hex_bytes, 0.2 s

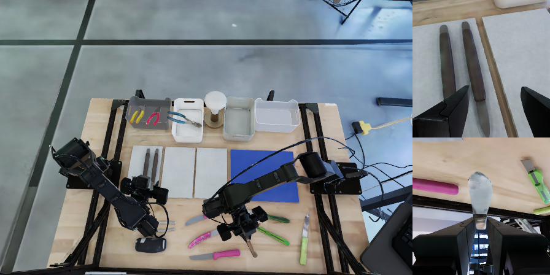R 147 954 49, 30 70 -65, 91 -1 41, 14. L -218 950 256, 18 66 73, 97 2 -26, 44. Camera 1024, 0 90 43, 100 0 0

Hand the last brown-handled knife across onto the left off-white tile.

8BA71471093980592DFFF7F084E77A74C7E68926FD
